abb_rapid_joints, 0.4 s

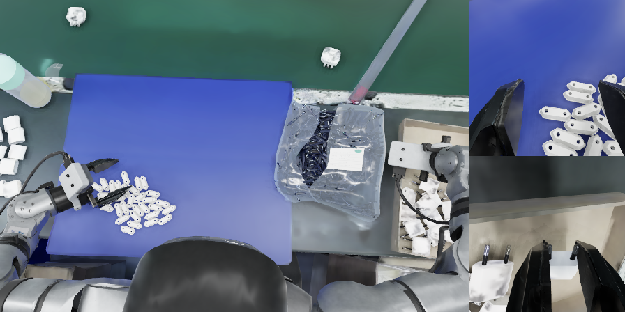R joints -42 -74 55 40 -1 -12 42, 287 -394 33, 31 -10 -94, 94 -7 32, 21. L joints -2 81 -50 26 -69 -48 -51, 205 242 46, 51 -75 -43, -83 -56 1, 59. Camera 105 -4 725, 22 1 -97, 6 -100 0
T_ROB_R: MoveAbsJ [-42.0,-74.0,54.9,40.1,-1.3,-11.9,42.4], vmax, fine, tool0;
T_ROB_R: g_MoveTo 21.0;
T_ROB_L: MoveAbsJ [-2.2,81.2,-50.1,26.0,-69.4,-47.8,-51.2], vmax, fine, tool0;
T_ROB_L: g_MoveTo 59.0;

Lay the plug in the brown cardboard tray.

T_ROB_R: MoveAbsJ [-39.9,-69.3,50.7,48.8,-7.5,-14.6,40.6], vmax, fine, tool0;
T_ROB_R: g_MoveTo 0.0;
T_ROB_L: g_MoveTo 59.1;
